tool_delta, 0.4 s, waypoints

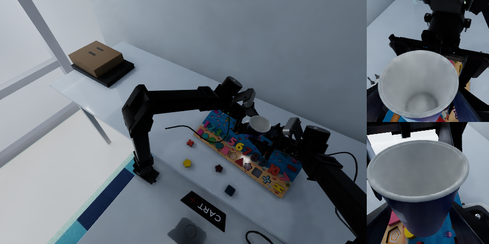R 290 564 346, -71 31 63, 67 3 75, 66. L 283 526 357, 83 35 -42, -44 -3 -90, 70. Camera 714, 1 81 58, 100 -1 0

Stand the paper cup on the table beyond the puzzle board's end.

R500504500498500499486 L500500500500500500496
